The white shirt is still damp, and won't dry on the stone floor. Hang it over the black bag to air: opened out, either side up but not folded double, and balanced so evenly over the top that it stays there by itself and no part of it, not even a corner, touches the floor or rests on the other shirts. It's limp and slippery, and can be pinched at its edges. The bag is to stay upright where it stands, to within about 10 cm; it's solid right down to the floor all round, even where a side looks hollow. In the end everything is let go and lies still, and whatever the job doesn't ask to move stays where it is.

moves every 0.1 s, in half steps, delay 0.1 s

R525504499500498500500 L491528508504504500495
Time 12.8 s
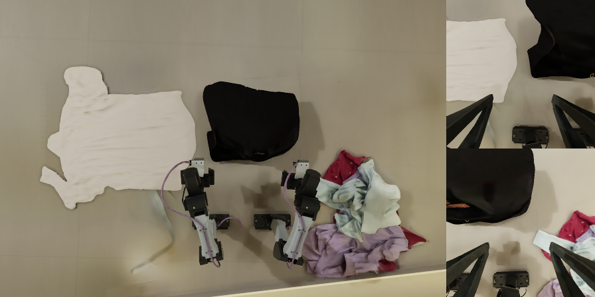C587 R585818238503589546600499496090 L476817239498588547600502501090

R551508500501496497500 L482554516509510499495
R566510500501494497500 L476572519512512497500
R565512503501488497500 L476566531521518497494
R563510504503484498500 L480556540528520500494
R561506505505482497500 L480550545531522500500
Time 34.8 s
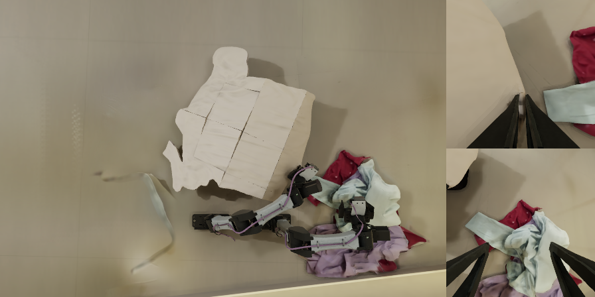C587 R654826204520575563596472504090 L602855242526575561580518444009

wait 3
L506508499
L511516498
L513522499
L514528501497498499492
L517532501
L519538500
L522540501
L523538500
L522532501
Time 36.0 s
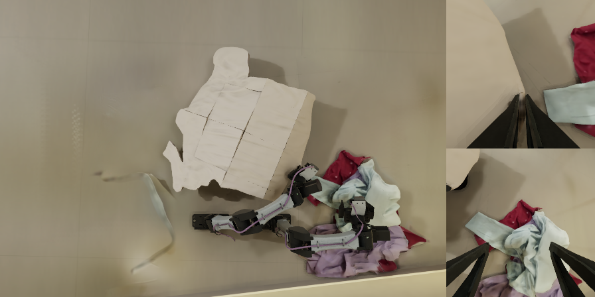C587 R654826204520575563596472504090 L602857242525575561580519443009

L521524499
L519520500
L517518501
L515518502
L515518502
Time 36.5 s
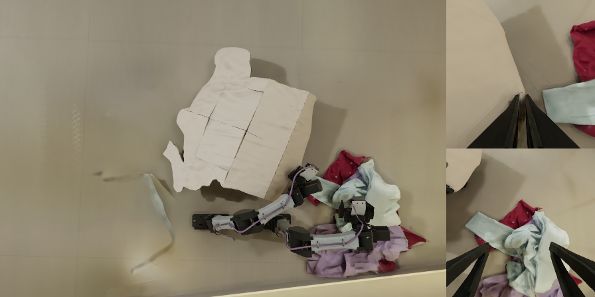C587 R654826204520575563596472504090 L603858241526576560580518442009

L514516503
L511506503
L507496503
L503490505
L500492504
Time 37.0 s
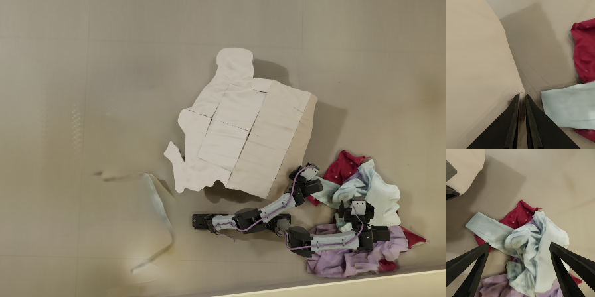C587 R654826204520575563596472504090 L605861241526576559580517443009

L498494504
L498494504
L497496502
L497496502
L497496502
L497496502
L498496501
L498496501
L497496502
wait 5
L497498499501500502517
L497498499501500502517
L497498499501500502514
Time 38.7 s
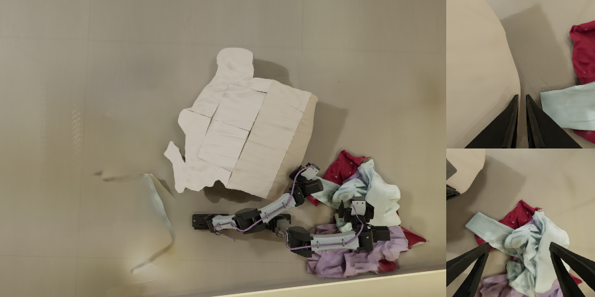C587 R654826204520575563596472504090 L605861241526576560581517443018

hold
hold
hold
L522468489499506494513
L546440479499512487513
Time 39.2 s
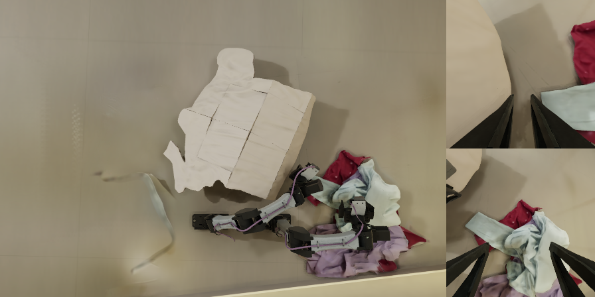C587 R654826204520575563596472504090 L605861242526576560581518444028

L560408475500516481523
L560402471499520479517
L543404474497520483527
L528406481496520486519
L522398482499520487528
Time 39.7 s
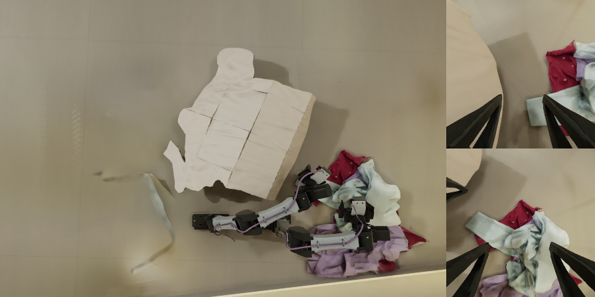C587 R654826204520575563596472504090 L616841239540569560579508439067

L518392484499520487518
L511426487499516491510
L505466490498512497500
L499510491496510505500
L500520493495508508500
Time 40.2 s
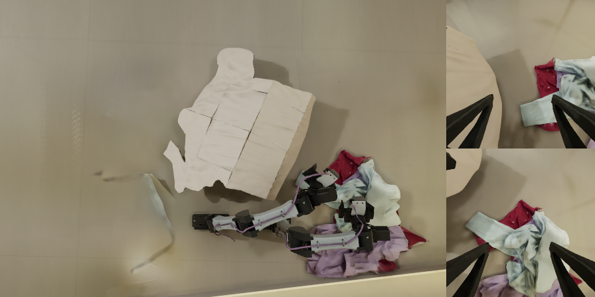C587 R654826204520575563596472504090 L619824238550564559575502434089

L503516493496508505500
L504514495495508503500
L505512497497506502500
L504510500
L502508503
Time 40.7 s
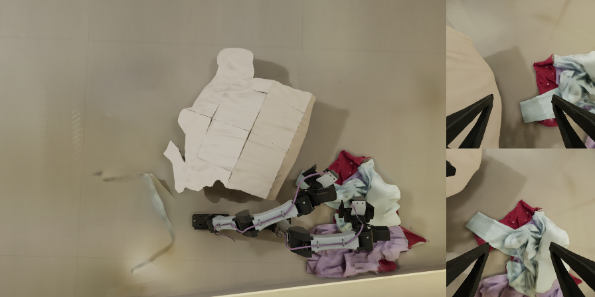C587 R654826204520575563596472504090 L619825237550566556573502432089

L502508503
L502508503
L501508502
L503508501
L503506501
L503506501
L501506502
L501504502
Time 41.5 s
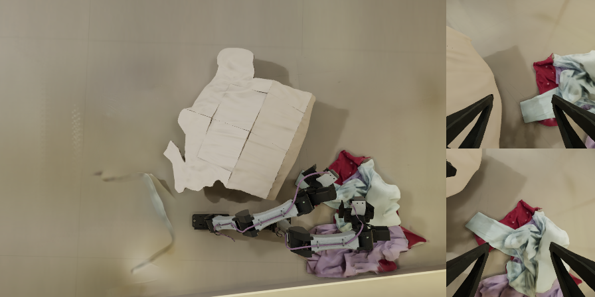C587 R654826204520575563596472504090 L619825237550566556573502431089

hold
hold
hold
hold
hold
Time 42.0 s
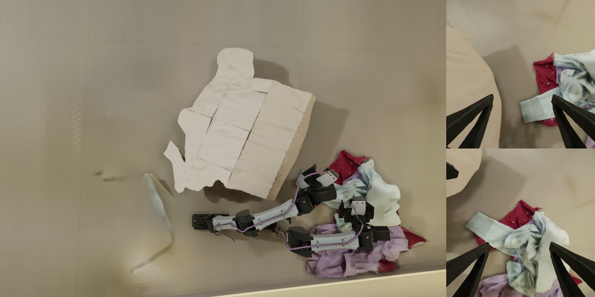C587 R654826204520575563596472504090 L619826237550566555573502431089

hold
hold
hold
hold
hold
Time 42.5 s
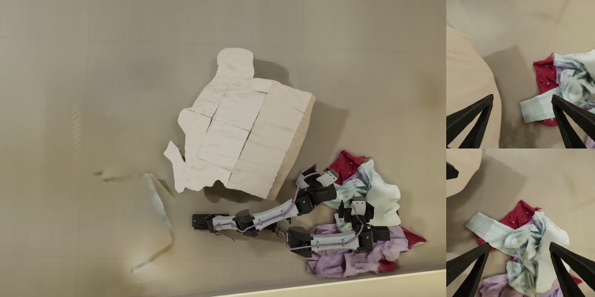C587 R654826204520575563596472504090 L619826237550566555573502431089

hold
hold
hold
hold
hold
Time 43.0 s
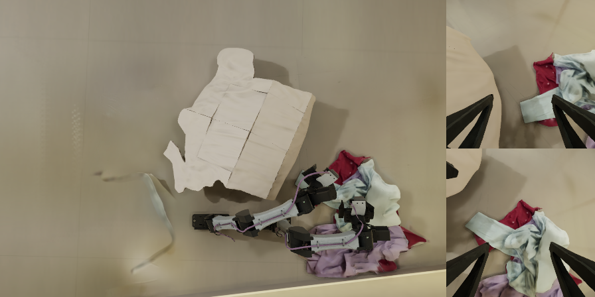C587 R654826204520575563596472504090 L619826237550566556573502431089

done
